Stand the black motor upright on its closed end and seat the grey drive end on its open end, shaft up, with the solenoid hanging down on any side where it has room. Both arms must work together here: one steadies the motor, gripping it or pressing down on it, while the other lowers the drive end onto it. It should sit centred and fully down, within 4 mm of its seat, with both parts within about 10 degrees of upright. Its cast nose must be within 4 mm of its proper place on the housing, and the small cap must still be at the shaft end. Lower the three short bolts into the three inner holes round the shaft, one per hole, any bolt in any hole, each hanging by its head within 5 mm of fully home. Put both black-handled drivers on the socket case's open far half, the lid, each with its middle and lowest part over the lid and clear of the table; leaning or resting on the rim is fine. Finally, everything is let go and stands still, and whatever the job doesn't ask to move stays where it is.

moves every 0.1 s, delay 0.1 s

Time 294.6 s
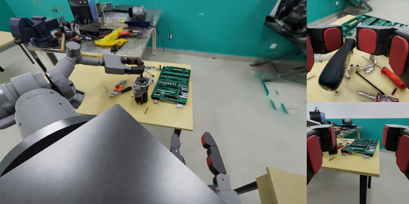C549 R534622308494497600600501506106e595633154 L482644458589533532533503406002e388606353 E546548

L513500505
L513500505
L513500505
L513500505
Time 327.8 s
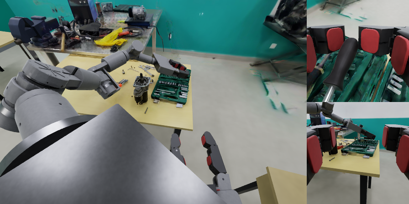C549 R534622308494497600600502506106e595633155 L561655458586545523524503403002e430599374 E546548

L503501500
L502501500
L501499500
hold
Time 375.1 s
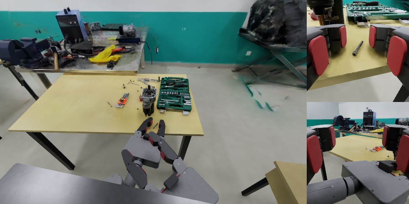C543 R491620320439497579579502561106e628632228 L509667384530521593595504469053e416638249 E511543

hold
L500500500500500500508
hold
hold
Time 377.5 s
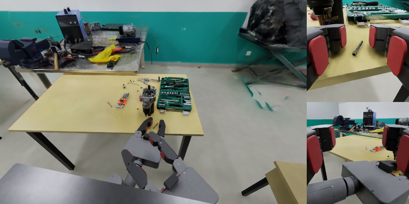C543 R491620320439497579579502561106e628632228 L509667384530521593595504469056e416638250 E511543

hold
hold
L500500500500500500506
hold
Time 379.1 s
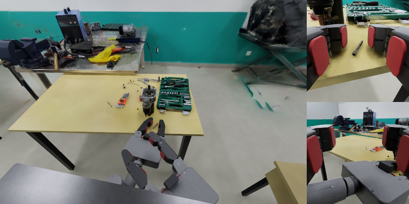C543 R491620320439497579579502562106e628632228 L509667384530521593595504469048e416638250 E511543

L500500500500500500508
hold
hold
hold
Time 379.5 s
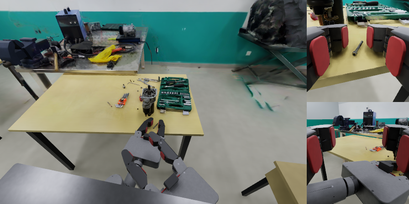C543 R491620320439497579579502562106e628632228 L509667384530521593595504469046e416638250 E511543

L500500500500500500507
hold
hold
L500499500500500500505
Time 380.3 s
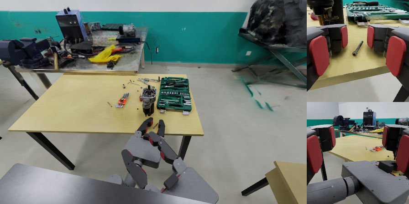C543 R491620320439497579579502562106e628632228 L509667384530521593595504469053e416638250 E511543

hold
hold
L500500500500500500507
hold
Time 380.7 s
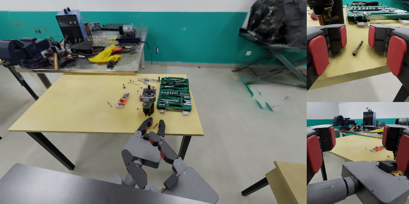C543 R491620320439497579579502562106e628632228 L509667384530521593595504469055e416638250 E511543

hold
hold
L500500500500500500508
hold
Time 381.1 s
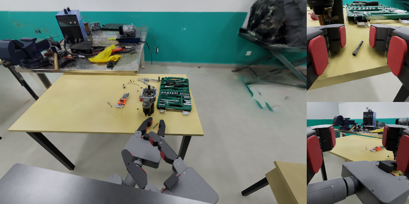C543 R491620320439497579579502562106e628632228 L509667384530521593595504469056e416638250 E511543

hold
L500500500500500500506
L500500500500500500507
hold
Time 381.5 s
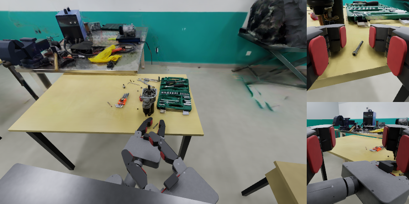C543 R491620320439497579579502562106e628632228 L509667384530521593595504469054e416638250 E511543

hold
L500500500500500500506
hold
hold
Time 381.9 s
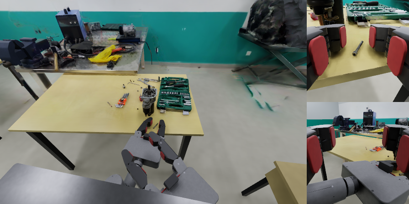C543 R491620320439497579579502562106e628632228 L509667384530521593595504469054e416638250 E511543

hold
L499499499500502500505
L498499497500504500500
L498500497500505500500
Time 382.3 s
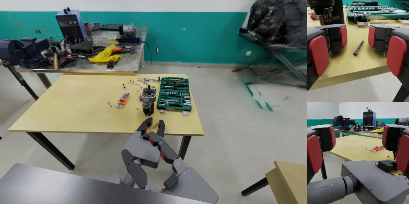C543 R491620320439497579579502562106e628632228 L508667384531521593595504468050e414639250 E511543

L499500497500505500500
L498499497500504500507
L499500498
L500500497500503500500
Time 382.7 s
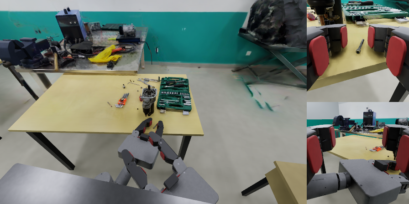C543 R491620320439497579579502562106e628632228 L507667383537521591592504462047e406639251 E511543

L499499497500505500505
L498500497500505501507
L498501496500504501500e485499500
L498499496500504500500e486498499
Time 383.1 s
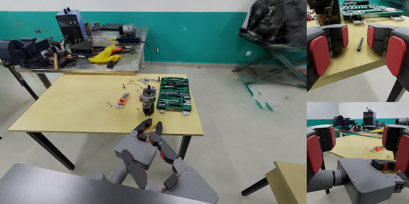C543 R491620320439497579579502562106e628632228 L507667382542521588590504456044e400639253 E511543

L499498497500505500508
L499501497500506500500
L499500496500506500500
L498500496500506500506
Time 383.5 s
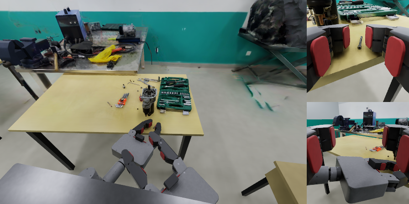C543 R491620320439497579579502562106e628632228 L506667380549521585586504450045e392638255 E511543

L498500497500507500506
L498500497500507500500
L498500497500507500500
L499500498500505500507
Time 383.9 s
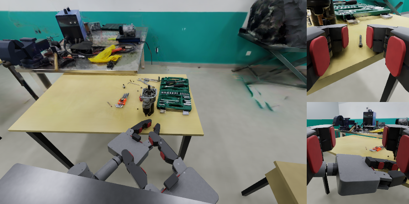C543 R491620320439497579579502562106e628632228 L505667379557521580581504441049e381635261 E511543

L499500497500505500500
L498500497500507500500
L498501497500507501507
L499500498500504501500
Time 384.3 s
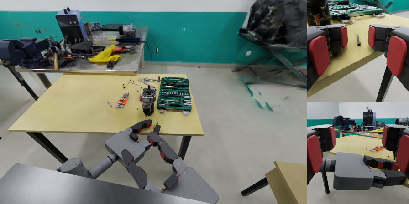C543 R491620320439497579579502562106e628632228 L505667377564521574575504434050e373632266 E511543

L499501498500504500500
L499502498500505500505
L500502498
L499503500
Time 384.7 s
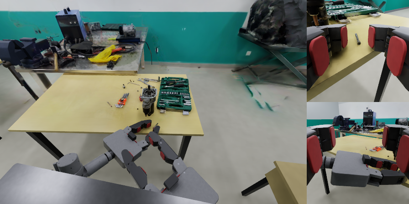C543 R491620320439497579579502562106e628632228 L504667377568521570571504430047e368629270 E511543

L500502500
L500502500500500500506
L500503500
L500502500
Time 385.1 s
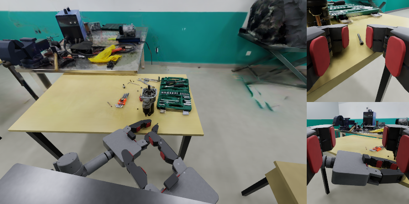C543 R491620320439497579579502562106e628632228 L504667378568520570571504430047e368629270 E511543

L500503500
L500504500
L500503500
L500503499
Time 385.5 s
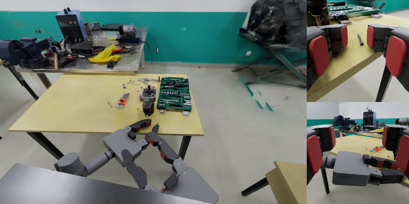C543 R491620320439497579579502562106e628632228 L504667378568520570571504430049e369630269 E511543

L499505499
L500500500
L500500500
L498502500
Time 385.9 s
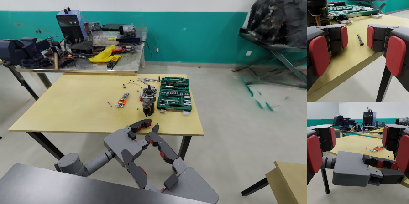C543 R491620320439497579579502562106e628632228 L504667378569520570571504430048e369630269 E511543

L499500500
L499500500
L500499500
hold
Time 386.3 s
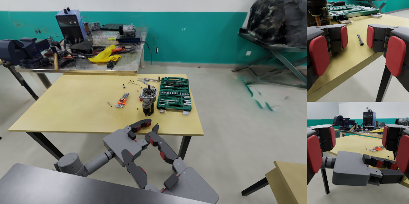C543 R491620320439497579579502562106e628632228 L504667378568520570571504430048e369629269 E511543

L500499501
L499499500
L498499499
hold
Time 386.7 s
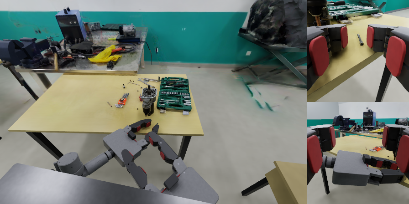C543 R491620320439497579579502562106e628632228 L504667378568520570571504430049e369629270 E511543

L500501500
L500502500
L500502500
L500500500
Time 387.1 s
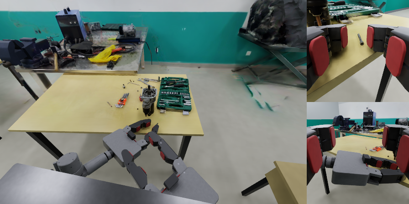C543 R491620320439497579579502562106e628632228 L504667378568520570571504430049e368629270 E511543

L500500500
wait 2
L501500499
L502500498
L502500498
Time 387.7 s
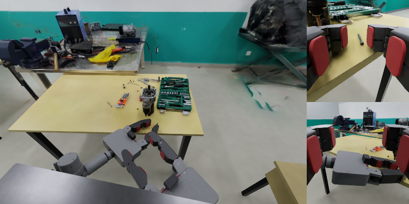C543 R491620320439497579579502562106e628632228 L504667378568520570571504430048e369629270 E511543

L503499498
L503499498
L502500498
L501502499500500500460
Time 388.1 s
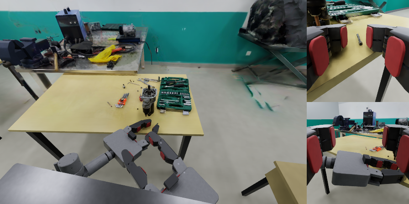C543 R491620320439497579579502562106e628632228 L504667377568521571571505430049e369629270 E511543

L500503500500500500460
L500503499500500500496
hold
hold
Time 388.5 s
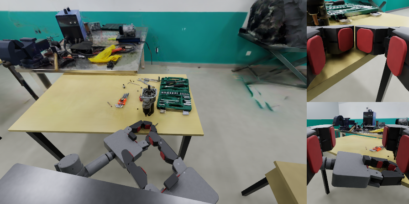C543 R491620320439497579579502562106e628632228 L505667377568521570571506430002e370630269 E511543

L500501500
hold
hold
hold
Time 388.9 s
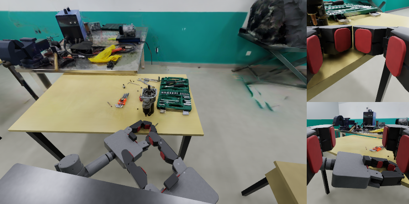C543 R491620320439497579579502562106e628632228 L505668377568520570571506430002e369630269 E511543

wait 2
L498497497
L495495495
L493494493
L493493493
L496496496500500500540
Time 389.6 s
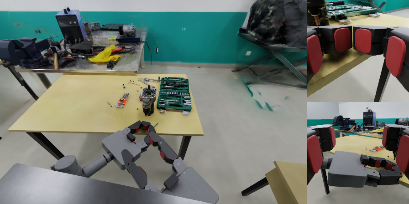C543 R491620320439497579579502562106e628632228 L503666374568521570571504430002e367629267 E511543

L499499499500500500540
L500499500500500500540
L500499500500500500507
L500500500500500500507
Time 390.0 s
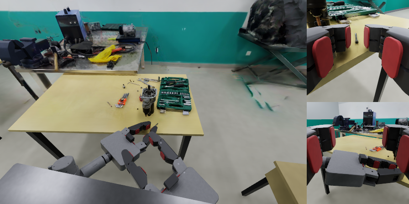C543 R491620320439497579579502562106e628632228 L502665373568521570571504430048e366628267 E511543

hold
L500499500500500500506
hold
hold
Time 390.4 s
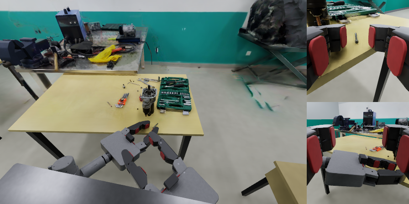C543 R491620320439497579579502562106e628632228 L502665373568521570571504430048e366628267 E511543

L500500500500500500507
L500500500500500500505
hold
hold
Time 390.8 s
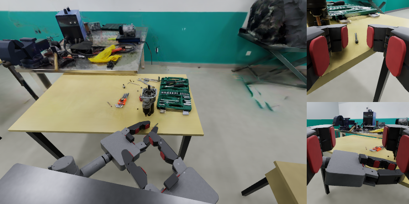C543 R491620320439497579579502562106e628632228 L502665373568521570571504430046e366628267 E511543

L501499500500500500508
hold
hold
L500500500500500500507
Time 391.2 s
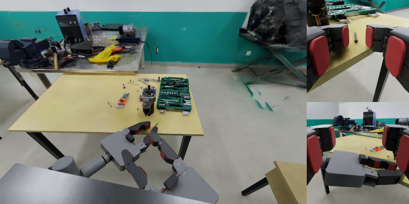C543 R491620320439497579579502562106e628632228 L502666373568521570571504430047e366628267 E511543

L500500500500500500506
hold
L500500500500500500505
L500500500500500500509
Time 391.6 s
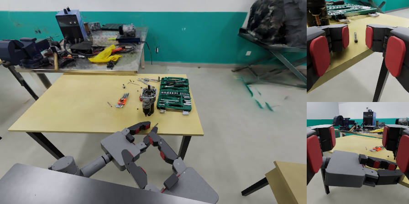C543 R491620320439497579579502562106e628632228 L502666373568521570571504430050e366628267 E511543

hold
hold
L500500500500500500507
L500500500500500500505
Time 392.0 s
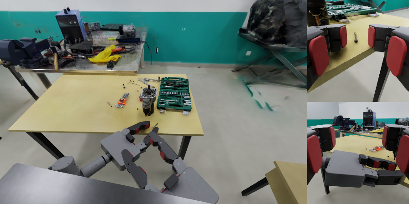C543 R491620320439497579579502562106e628632228 L502666373568521570571504430054e366628267 E511543

hold
hold
L500500500500500500510
hold
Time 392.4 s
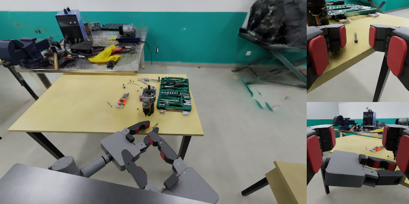C543 R491620320439497579579502562106e628632228 L502666373568521570571504430056e366628267 E511543

hold
hold
L500500500500500500507
hold
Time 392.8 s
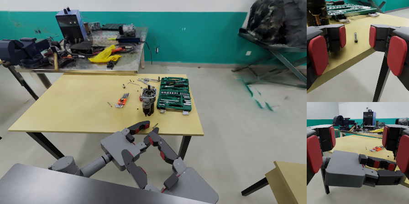C543 R491620320439497579579502562106e628632228 L502666373568521570571504430055e366628267 E511543

hold
L500500500500500500506
hold
hold
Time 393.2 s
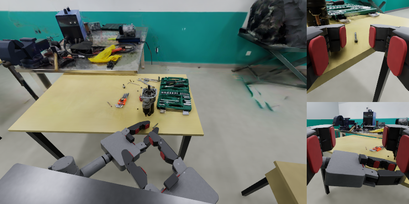C543 R491620320439497579579502562106e628632228 L502666373568521570571504430052e366628267 E511543

hold
L500499500500500500507
hold
hold
